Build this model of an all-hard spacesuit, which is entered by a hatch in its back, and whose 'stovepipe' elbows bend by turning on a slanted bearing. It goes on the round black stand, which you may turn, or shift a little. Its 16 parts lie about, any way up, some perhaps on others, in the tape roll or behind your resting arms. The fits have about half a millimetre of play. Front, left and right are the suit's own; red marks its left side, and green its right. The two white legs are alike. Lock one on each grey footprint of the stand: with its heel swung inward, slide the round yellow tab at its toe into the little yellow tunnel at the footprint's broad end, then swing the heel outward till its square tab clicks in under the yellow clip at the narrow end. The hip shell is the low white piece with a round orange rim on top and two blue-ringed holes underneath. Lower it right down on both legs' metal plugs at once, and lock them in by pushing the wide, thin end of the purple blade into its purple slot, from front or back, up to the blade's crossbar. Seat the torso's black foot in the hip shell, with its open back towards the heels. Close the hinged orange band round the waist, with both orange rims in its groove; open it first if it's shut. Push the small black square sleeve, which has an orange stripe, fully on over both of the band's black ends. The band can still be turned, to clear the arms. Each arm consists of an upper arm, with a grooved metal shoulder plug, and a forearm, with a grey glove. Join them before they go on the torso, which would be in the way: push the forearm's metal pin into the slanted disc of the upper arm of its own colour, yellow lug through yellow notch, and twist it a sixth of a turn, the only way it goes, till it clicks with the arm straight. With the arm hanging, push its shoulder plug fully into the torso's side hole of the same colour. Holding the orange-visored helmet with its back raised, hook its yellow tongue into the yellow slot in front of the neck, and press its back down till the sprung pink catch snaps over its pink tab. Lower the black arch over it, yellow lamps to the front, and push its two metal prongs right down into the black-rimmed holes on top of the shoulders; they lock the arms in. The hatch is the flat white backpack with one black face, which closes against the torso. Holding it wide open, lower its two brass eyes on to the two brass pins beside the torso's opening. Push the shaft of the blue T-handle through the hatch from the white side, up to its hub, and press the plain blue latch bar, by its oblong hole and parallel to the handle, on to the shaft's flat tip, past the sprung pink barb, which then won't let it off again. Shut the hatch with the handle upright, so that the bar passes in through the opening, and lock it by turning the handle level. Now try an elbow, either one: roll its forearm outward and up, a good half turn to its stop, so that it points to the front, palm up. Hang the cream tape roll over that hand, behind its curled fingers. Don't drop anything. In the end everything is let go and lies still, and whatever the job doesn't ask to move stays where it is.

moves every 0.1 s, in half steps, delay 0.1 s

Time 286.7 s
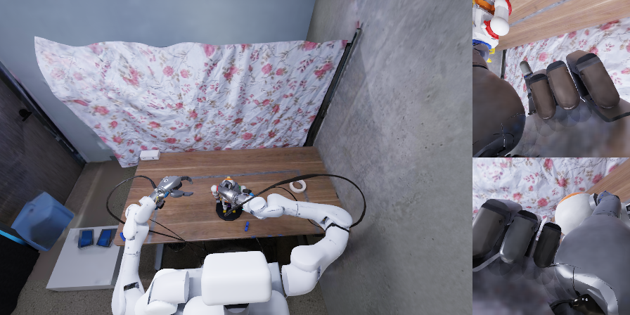C550 R489738406499522597600500501067e607711339 L439733393549586517484490598045e392750273

R498490500
R498490502
R498490502
R498490500
R498490500
R498490502
R498494502
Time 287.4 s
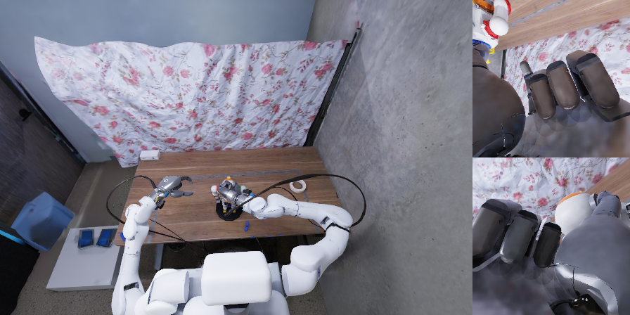C550 R489737406499522598600500501067e608711339 L439733393549586517484490598045e392750273

R498496500
hold
hold
R498500506500496500490
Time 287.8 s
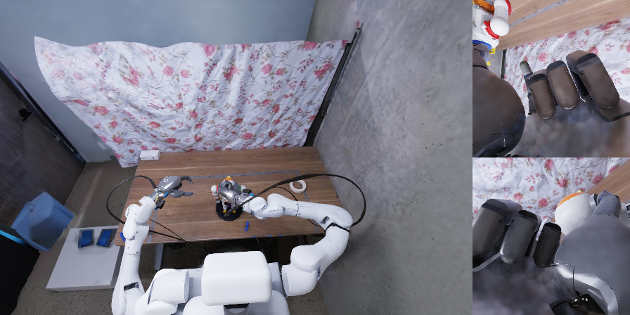C550 R489737406499522598600501501067e608711339 L439733393549586517484490598045e392750273

R497504512500494500490
R505504512
R508510507
R504510500
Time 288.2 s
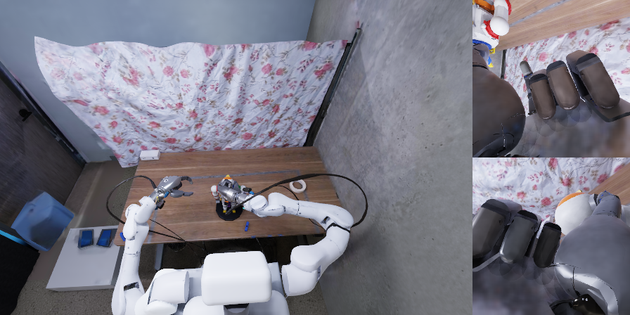C550 R489736407496521598600501504067e608710338 L439733393549586517484490598045e392750273

R504510500
R504510500
R504510500
R504510500
R502508500
R500506498
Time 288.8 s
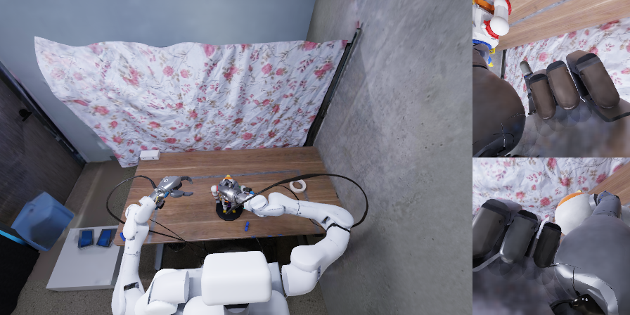C550 R489736407496521598600501504067e608710338 L439733393549586517484490598045e392750273

R500504498
hold
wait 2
R500504502
R498506506
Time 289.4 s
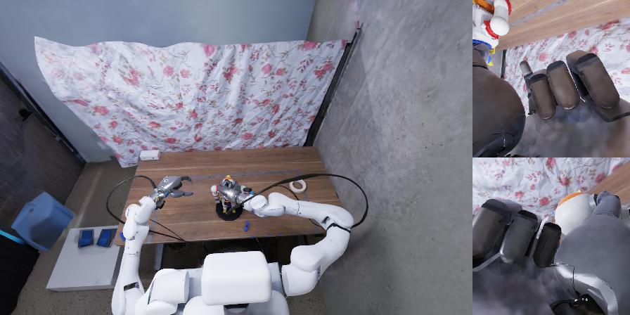C550 R489737407496521598600501504067e608710338 L439733393549586517484490598045e392750273

R497510508
R498512506
R500512504
R500500500500500500490
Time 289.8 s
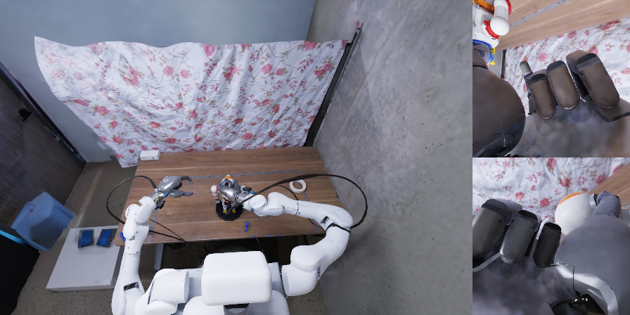C550 R489737409497521598600501503067e608711338 L439733393549586517484490598045e392750273

R500500500
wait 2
R500500496
R501500492
R499500490
R499500490
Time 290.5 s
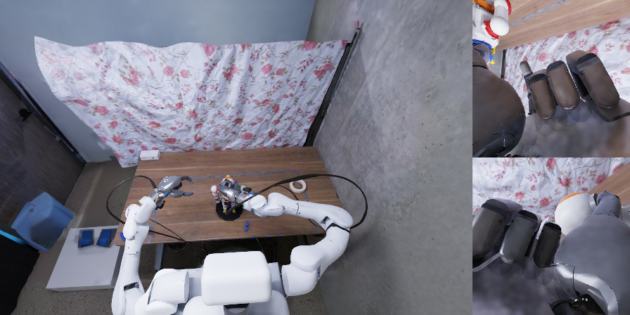C550 R489737408497521598600501503067e608711338 L439733393549586517484490598045e392750273

R501498490
R501494490
R501492492
R498490494
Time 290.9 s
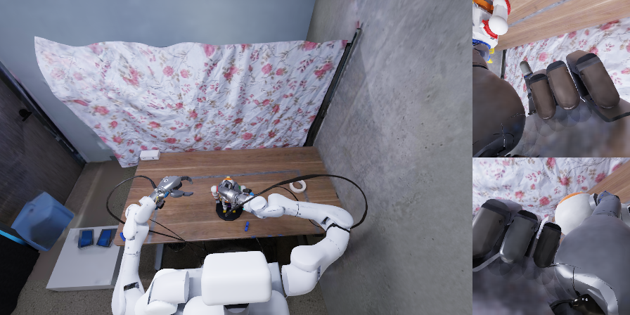C550 R489737406497521598600501503067e608711338 L439733393549586517484490598045e392750273

R498490496
R498492498
R498494500
R498496500
